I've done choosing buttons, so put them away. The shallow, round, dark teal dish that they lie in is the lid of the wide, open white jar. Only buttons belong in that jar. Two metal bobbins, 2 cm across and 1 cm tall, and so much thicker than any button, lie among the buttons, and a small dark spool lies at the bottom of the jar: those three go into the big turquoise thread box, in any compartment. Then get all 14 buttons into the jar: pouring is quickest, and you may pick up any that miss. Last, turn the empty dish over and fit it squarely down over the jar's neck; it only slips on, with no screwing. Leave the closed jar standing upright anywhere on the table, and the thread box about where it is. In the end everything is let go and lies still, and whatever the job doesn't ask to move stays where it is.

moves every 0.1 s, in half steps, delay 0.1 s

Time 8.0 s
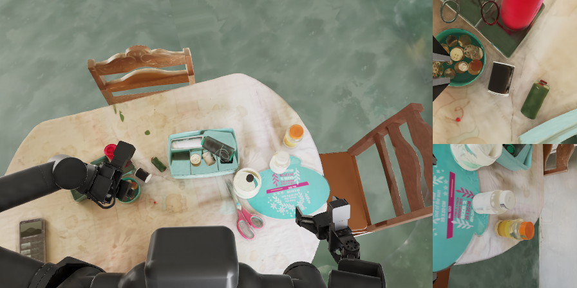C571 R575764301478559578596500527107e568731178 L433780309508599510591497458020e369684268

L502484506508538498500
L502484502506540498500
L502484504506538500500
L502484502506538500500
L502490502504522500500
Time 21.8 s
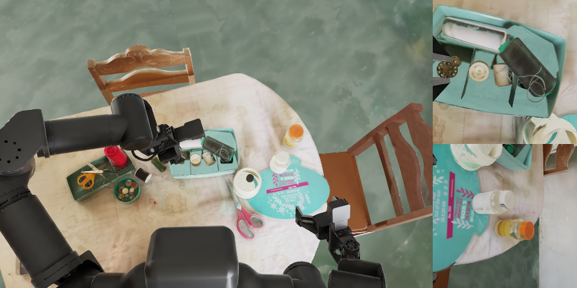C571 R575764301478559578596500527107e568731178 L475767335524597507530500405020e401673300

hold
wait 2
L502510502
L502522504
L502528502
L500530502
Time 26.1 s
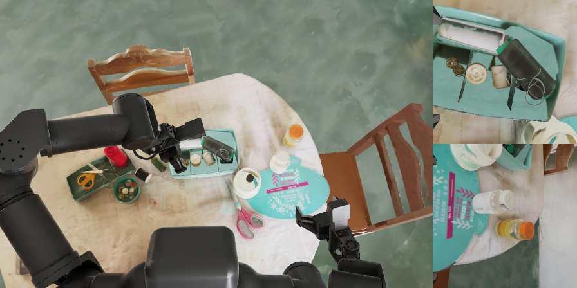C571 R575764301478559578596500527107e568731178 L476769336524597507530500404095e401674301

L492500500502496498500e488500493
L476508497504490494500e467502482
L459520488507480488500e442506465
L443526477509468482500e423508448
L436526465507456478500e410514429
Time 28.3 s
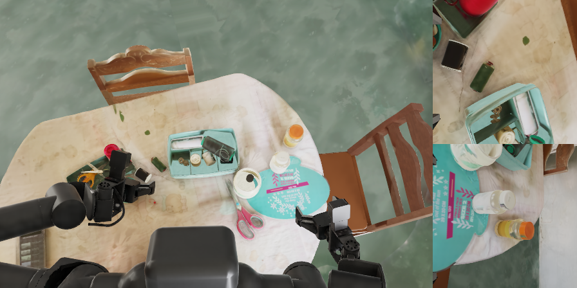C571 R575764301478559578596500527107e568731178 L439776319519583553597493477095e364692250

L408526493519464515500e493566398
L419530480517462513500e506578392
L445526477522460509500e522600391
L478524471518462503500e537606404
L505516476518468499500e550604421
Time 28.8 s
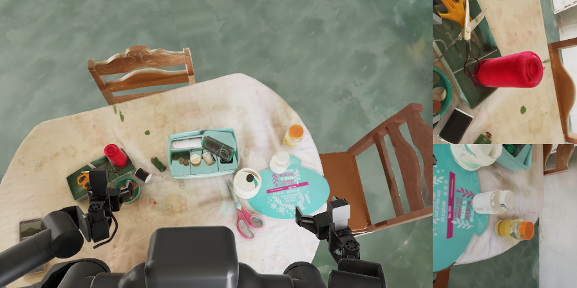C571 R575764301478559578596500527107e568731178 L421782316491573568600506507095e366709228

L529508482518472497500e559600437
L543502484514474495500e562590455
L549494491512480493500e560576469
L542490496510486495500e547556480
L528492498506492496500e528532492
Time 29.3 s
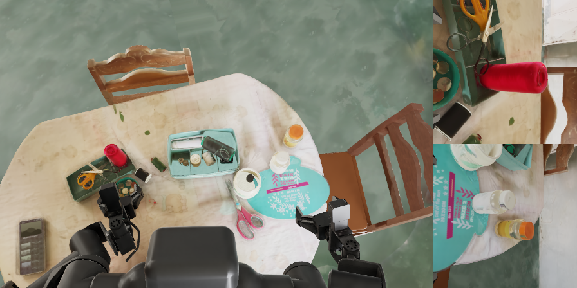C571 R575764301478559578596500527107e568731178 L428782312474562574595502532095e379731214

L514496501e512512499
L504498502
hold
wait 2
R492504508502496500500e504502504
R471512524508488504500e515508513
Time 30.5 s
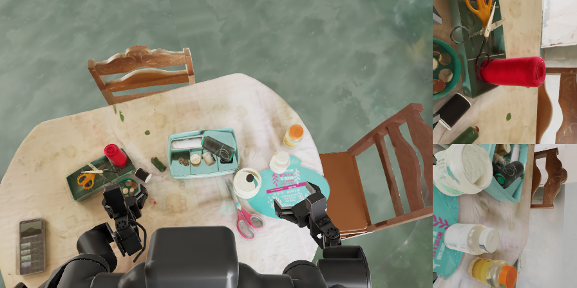C571 R555772312455546576586500551107e576734184 L430782312474562574595500532095e382734213

R396548488508466506500e530510530
R433532486504478504500e519506519
R472514493500492502500e508502508
R494504498
hold
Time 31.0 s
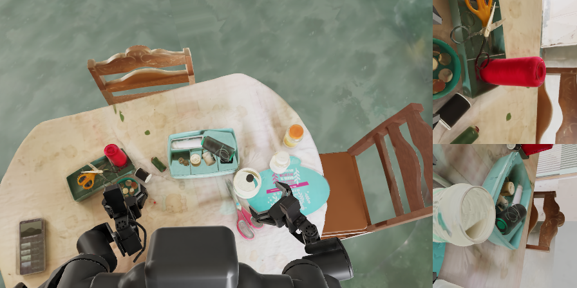C571 R537780311439541568574500567107e582736190 L430782312474562574595500532095e383735213

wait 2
R494506508502496502500 L498504506508496502505
R485512513504494502500 L495510510516490507505
R483516515506492504500 L498520508512490505500
R483514513506492504500 L500520508510492503500
R487516515504492504500 L497518510508494502500
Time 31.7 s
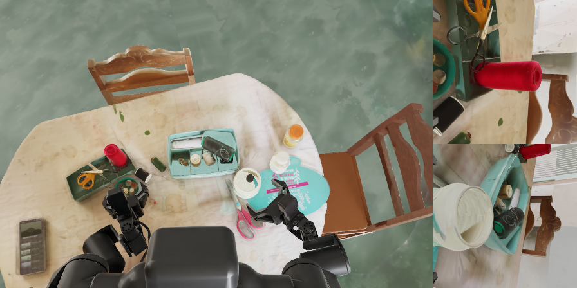C571 R534782313435536566571500570107e582740194 L429783315467552579592500539099e388739211

R485514515504492504500 L498520508506496502500
R485514515504494504500 L496516508e519512491
R481514515502494504500 L498518506e514510493
R481514515 L496518504
R483512517 L496518506
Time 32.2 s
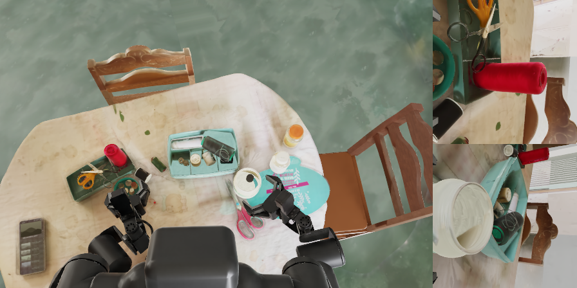C571 R530785317430533564567500574107e582743199 L428788316465550579591500541099e392742210

R483512517 L496516506
R483510517 L498514504
R481510517 L500514502
R481510517 L500514500
R489508509500500500469 L500508500498500500475
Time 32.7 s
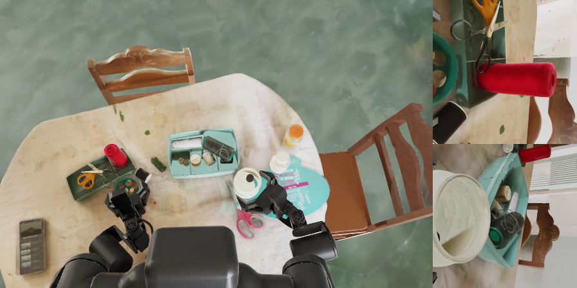C571 R526787321430532563567500574107e580747203 L428791317465550579591500541099e393743210

R498504504500500500469 L500504500498500500475
R500502500500500500476 L500500500500500500481
R500500500500500500490 L500500500500500500490
R500500500500500500489 L500500500500500500490
R500502500500500500489 L500502500500500500490
R500490498 L500490500
R502478494 L500478500
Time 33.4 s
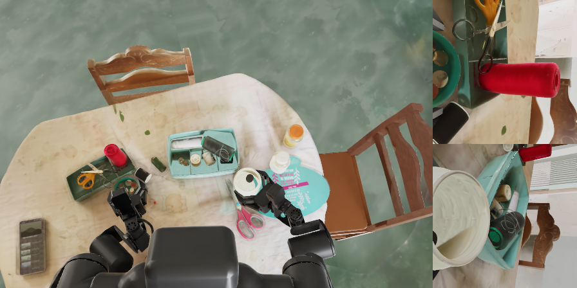C571 R525788322430532563567501574087e580748204 L428792317465550579591500541085e393743210

R502470494 L500470500
R504470494 L498472500
R504470494 L498472500
R504470494 L500472500
R502470494 L500472498500512500490
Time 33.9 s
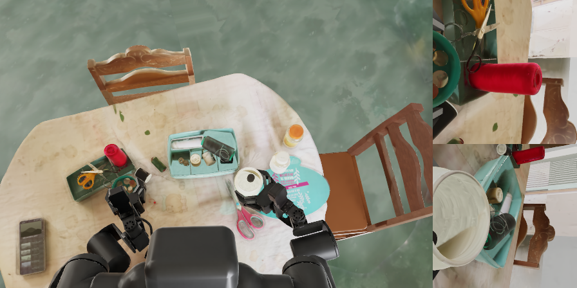C571 R525781320430532563567501574087e581746202 L428785317465550579591500541085e390741211

R502470494 L500472494500522500490
R504470494 L499472490500528502490
R504470494 L501474490500532502490
R504470492 L501474490500534502490
R504470492 L501474488500536500490
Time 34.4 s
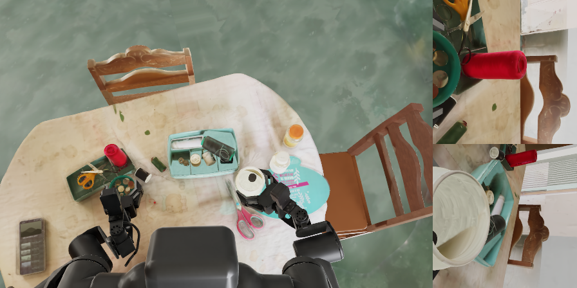C571 R526774319430532563567501574087e582744200 L429778316484550585598500519085e378728212

R502482496 L499486490500520500490
R502492500 L496498494e494486498
hold
hold
hold
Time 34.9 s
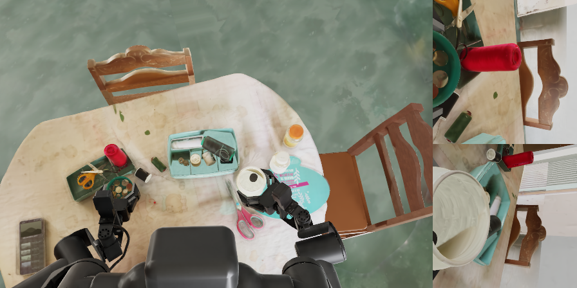C571 R526772318430532563567501574087e583743199 L428776314494550586600500507085e371717214

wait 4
R494498502502498498490e500502504
R476490507506490498490e497512516
R449480513514480499490e494524534
R427472518520472495490e489534553
R409468517524464493490e486540569
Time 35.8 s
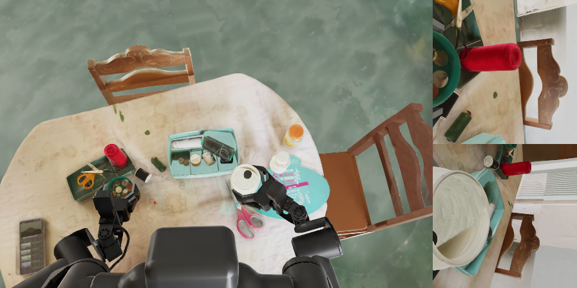C571 R518768320423530556557492582087e582747207 L428775314494550586600500507085e371717214

R393462516529456490490e483542587
R387464512533450484490e483540601
R384464506535446478490e482534611
R390472498538444472490e480524619
R398480495538444466490e479514623
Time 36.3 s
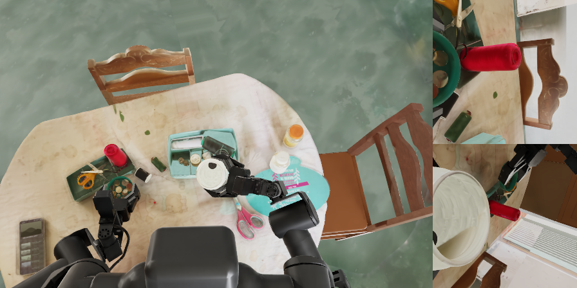C571 R493761321410532529516463592087e579754227 L428775314494550586600500507085e371717214

R414494493538446460490e479504623
R432500496538448456490e482494619
R452508503539456454490e482484611
R467512510537462454490e485478599
R481514513530468456490e485474585
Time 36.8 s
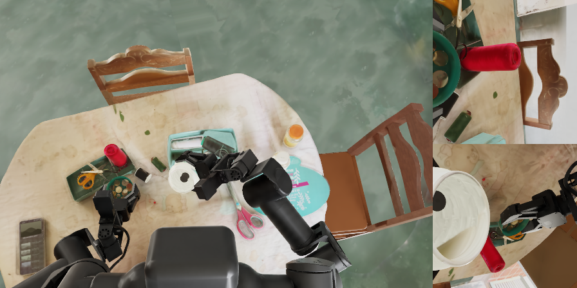C571 R476762319421562505458441569087e574754255 L428775314494550586600500507085e371717214

R493510518526476463490e488476569
R499508516519484473490e493480550
R499506512513492483490e494486530
R498502504504496492490e497494514
hold
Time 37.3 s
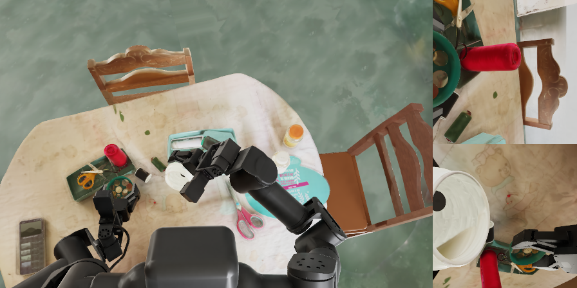C571 R475764322439579506433445550087e572749269 L428775314494550586600500507085e370716215

hold
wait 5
R499504512508496494490 L502498498500516500490
R499508522517490491490 L504494496500530500490
R499508528519488489490 L498496494500534504490
R500508530519488487490 L500498492498534504490
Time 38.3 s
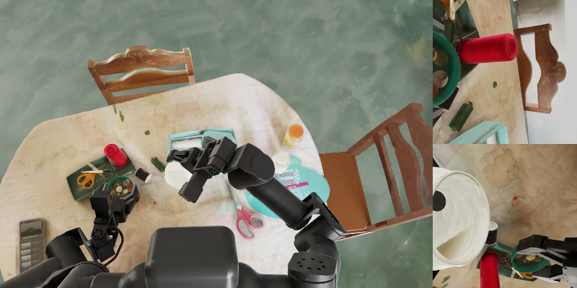C571 R474766325442581508428445543087e572748272 L430774314507549587600499492085e367709217

R500508530519488487490 L499498490498534502490
R499508528519488489490 L496496492500532502490
R499508528519488489490 L490496493500530502490
R499508528519488489490 L494494496500532502490
R499506528519488489490 L492494496500532502490
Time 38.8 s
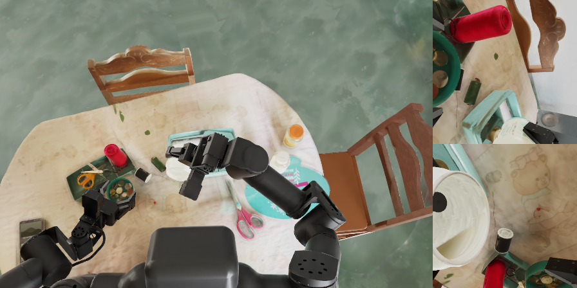C571 R474768332450585516418448525087e571743279 L432772312535550579592499460085e366698214

R499506528519488489490 L494494498500532502490
R496506530519488489490 L494494498502530502490
R497508528519488487490 L496494498502530502490
R499508528519488487490 L496494498500532502490
R499506528519488489490 L498492498502534500490
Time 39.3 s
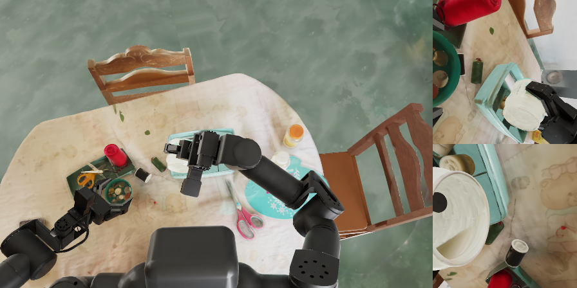C571 R474771340458587527411456505087e569739286 L432771309560551562573499431085e365695213

R499506528519488489490 L498490498502532500490
R497508528517486489490 L498494498500532502490
R499508522523488489490 L498492500502534502490
R503508518528490492490 L498490502502534500490
R502508498532494498490 L498490500502532500490
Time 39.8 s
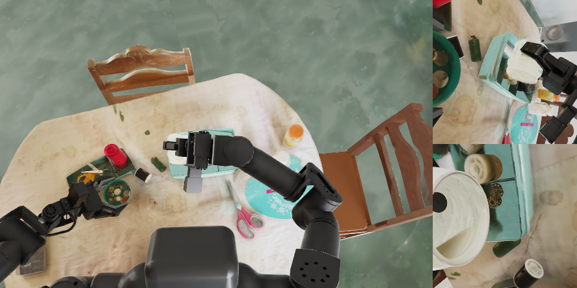C571 R474772346463584540407465487087e569736288 L433769307577550540547499412085e364695219

R505506488536498502490 L500492500502532500490
R501506476536498504490 L500492500502532500490
R501502476536498504490 L500492500502534500490
R499498474534498504490 L500492500502534500490
R499498476534498504490 L500492500502534502490
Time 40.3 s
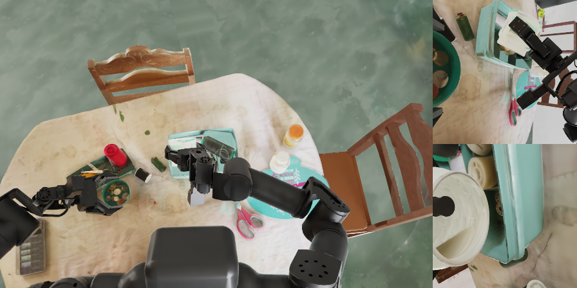C571 R475772345462566565408470476087e575741280 L434767305585550517520499402085e362695228

R499496478536498506490 L500492498502534502490
R499496476534500504490 L502492500502532500490
R499496476532500504490 L500494500502530500490
R497494480528498503490 L500494498500528500490
R501498484520498501490e511504487 L500496500500520500490
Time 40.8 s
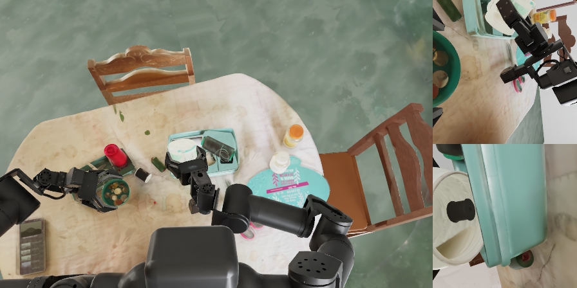C571 R475769341460537584409477467087e580745271 L434765303586550489487500401085e362695242

R501496488516498503490 L502496500500516500490
R500494492518498503490 L500496498500516500490
R502496492518500501490 L500496500502518500490
R503498490516500501490 L500496500500518500490
R500502494510500501490 L502498502500510500490
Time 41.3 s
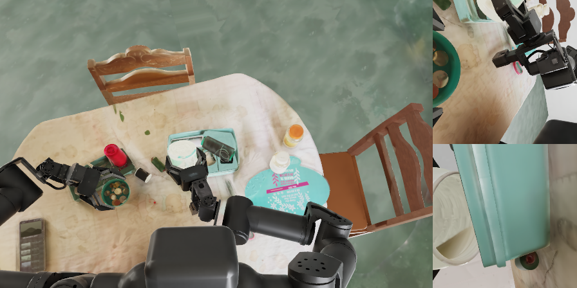C571 R475767339459523588409481463087e581746268 L434764303583550476473500404085e363694249

R500506496
hold
hold
hold
R500492496487502511490
R500484492475506521490
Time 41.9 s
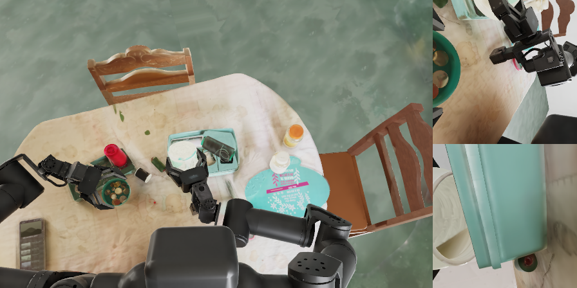C571 R475767339459522588409480463087e581747267 L434764303582550474470500405085e363694251

R502476492473508525490
R502476492473508525490
R503480490473510525490
R501480488473510525490
R501488484473508525490
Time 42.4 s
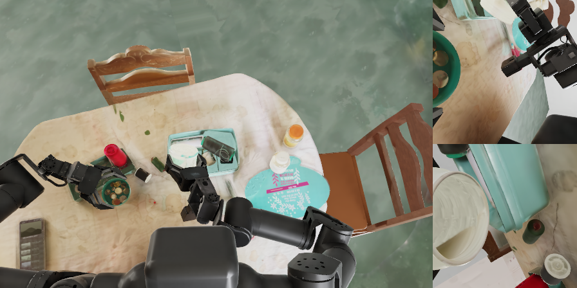C571 R475764335459538583415451480087e581748264 L434764303582550474470500405085e363694251

R503488482473508525490
R505494480473508525490
R503494482473508525490
R505500480471508524490
R505498480473508525490
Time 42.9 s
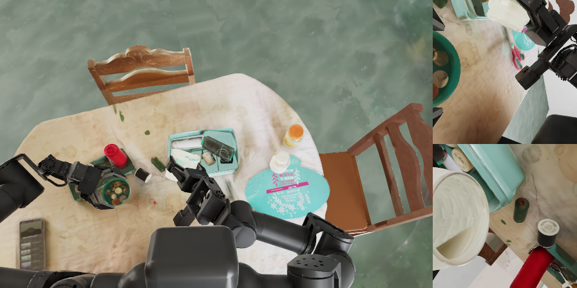C571 R476763330455549574428431502087e580750259 L434764303582550474470500405085e363694251

R505500476473508525490
R505502474473510525490
R505504474473510525490
R503504474471508524490
R505500476471508524490
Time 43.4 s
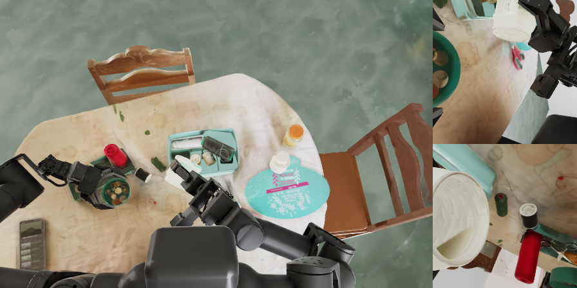C571 R477764324448557564446421527087e581752252 L434764303582550474470500405085e363694251

R505500476473508525490
R505502476473508525490
R507504476473508525490
R507502476473508523490
R507504476473508523490
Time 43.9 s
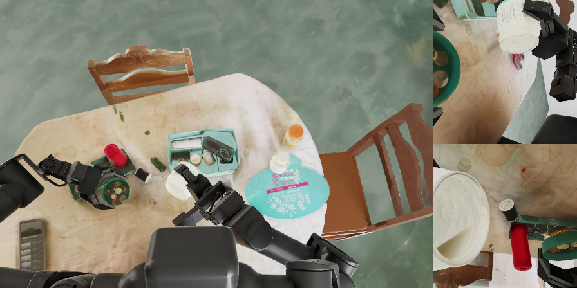C571 R478766317439560552466421552087e582753244 L434764303582550474470500405085e364694252

R505504478473510525490 L512500501500504500490
R507506478473510525490 L522500501500508500490
R505506478473508525490 L528498501502512500490
R505508480471508522490 L528498500502512500490
R507510482473510523490 L528500500502512500490
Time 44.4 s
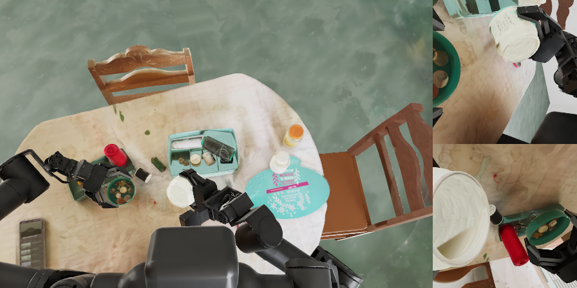C571 R478767311430558542485431571087e582754236 L438764303581551470465501406085e365694256

R505510482475510523490 L528500501502512500490
R505514480473508521490 L528500501500512500490
R505516480473508521490 L526502499500512500490
R505518482475508521490 L526500499502512500490
R505522484475508521490 L528500501502512500490
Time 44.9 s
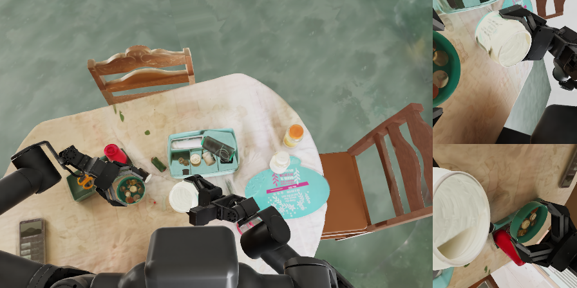C571 R479770306421552533503450587087e581754227 L446764304577551462455502411085e367693264

R505524486475508521490 L528500503502512500490
R505524486475510521490 L528500501502512500490
R505524486475510521490 L528500501502512500490
R505524486475508519490 L526500501502512500490
R505526488475508519490 L526500503500512500490
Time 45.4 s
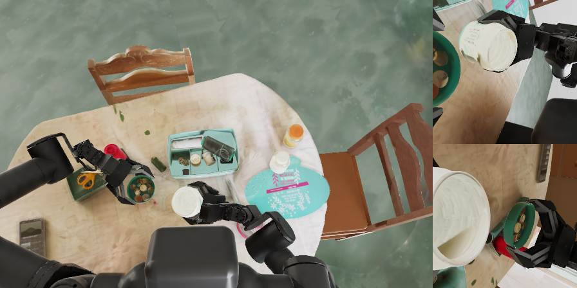C571 R479776301414543527517474595087e579753218 L453764304573552455446503416085e371693273

R505524486475508521490 L528500501500512500490
R505526488475508521490 L528500501502512500490
R505526490475508521490 L526500501502512500490
R504528492485504511490 L526500501502512500490
R504530496 L528500501502512500490
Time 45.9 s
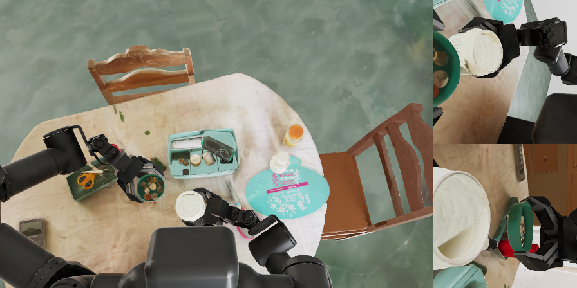C571 R479783298409532524526500597087e575753212 L460764305567552447436504423085e377693281

R502526498 L528500501502512500490
R500524500 L528500501500512500490
R500518502 L528500501500510500490
R500514502 L526500501502510500490
R500508502500502500521 L526500501502512500490
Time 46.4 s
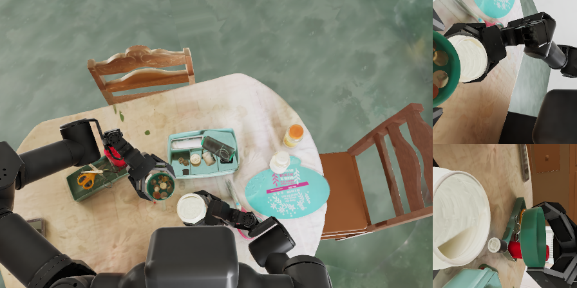C571 R479788298408532524525500597087e574753212 L467764305562553442430505429085e383693288

R500502502500502500521 L528500501502512500490
R510498497500500500516 L528500501502512500490
R520492495500500500505 L526500501500512500490
R526488493 L528500501500512500490
R526488493 L528500501502512502490
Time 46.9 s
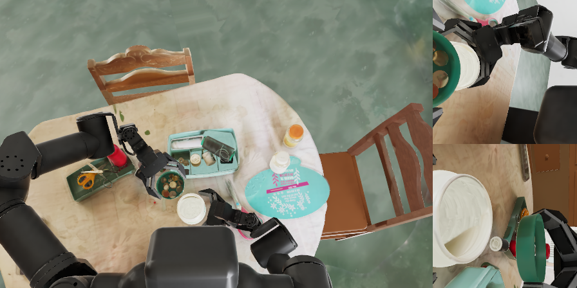C571 R482787297409532525526500596107e575752210 L474764306555554436422506438085e391694295

R526490493 L528500501502512500490
R526488493 L528500501502512500490
R526486493 L528500501508510498490
R526486493 L528498501516508497490
R524484495 L528498503526504495490
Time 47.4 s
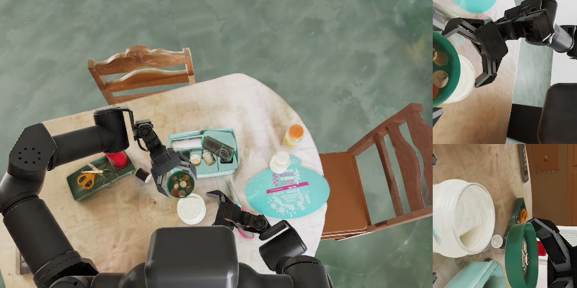C571 R488785295409532525526500596107e579749207 L481764306549557434417509445085e397694299

R522484495500500498500 L528498501530502494490
R520482495498504492500 L526496501532500492490
R520480495497508490500 L526496501534500492490
R518474497497510490500 L528494500536502492490
R516476497497510488500 L528494500536502492490
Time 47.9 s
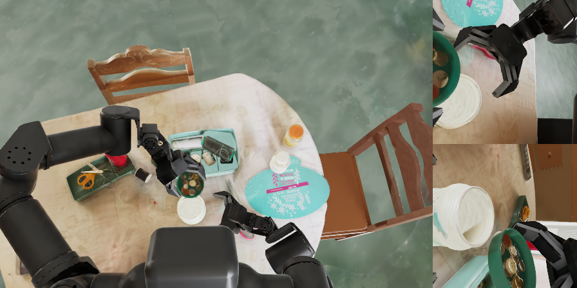C571 R493780294412539528531501595107e582746204 L489764307553572456418532453085e395688298

R514472497499508490500 L516494499520500497490
R514472497499508490500 L504496498
R514476497497508490500
R510478497498506492500
R510482501500506494500e510494501
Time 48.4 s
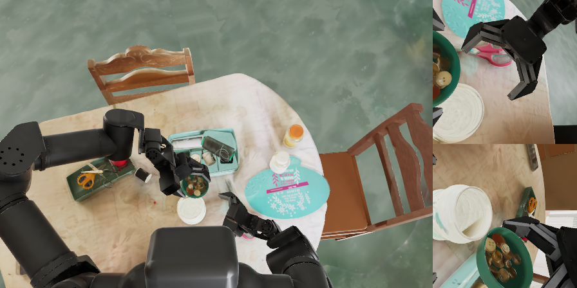C571 R496775293418547532537501593107e583744201 L491764307554575462418537456085e394686297

R506490500
R502492498498502496500
R504492498
R504484500500502496500
R506488498500504496500
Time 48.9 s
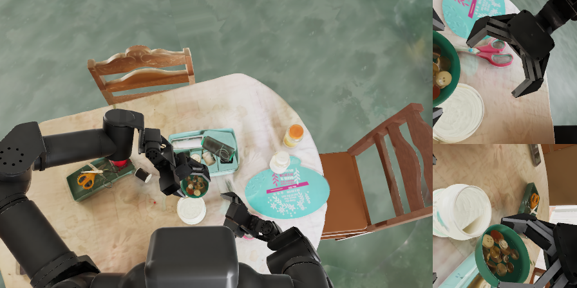C571 R498773293421551534541501591107e584743201 L491764307554575462418537456085e394686297

R504486500500504496500
R504494498
R500492500
hold
hold
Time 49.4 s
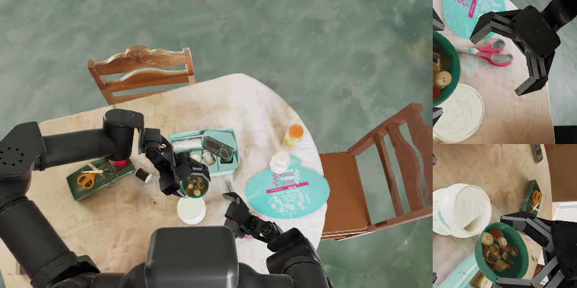C571 R499771293423553536542501591107e584743200 L491763307554575462418537456085e393685297

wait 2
R504494504493502510500 L498502498516500495490
R510490507487506519500 L496504496532500492490
R515490511485508521500 L497500490536500492490
R516492509485508521500 L499500490536502492490
R516492509485508521500 L499500490536502492490
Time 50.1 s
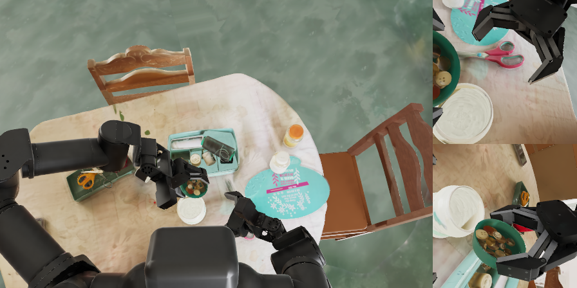C571 R500768294417545534544514589107e580744198 L491764307558579481421551466085e388684293

R516492509485508521500 L497502490534500492490
R515490511485510521500 L497500488534500492490
R514490509483510521500 L497502488536500492490
R514490509483508521500 L499500484534500492490
R514490509485508523500e494504502 L499502482534500492490
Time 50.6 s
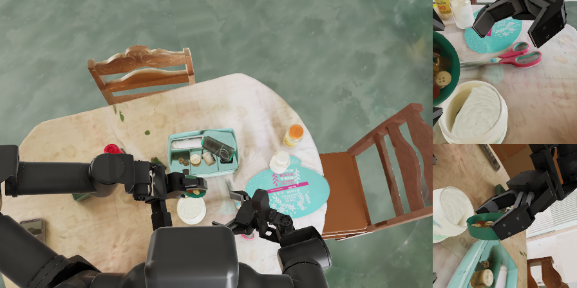C571 R503765295412533534545536582107e572746195 L490765307564576509425565487085e380685285

R515490511485508523500e500502502 L499502482534502492490
R518494509485506519500 L497504480532500492490
R513490511485508521495 L497504482532500492490
R513488511485508523495 L497506480530500492490
R511488511485508523500e504500502 L497506482526500493490
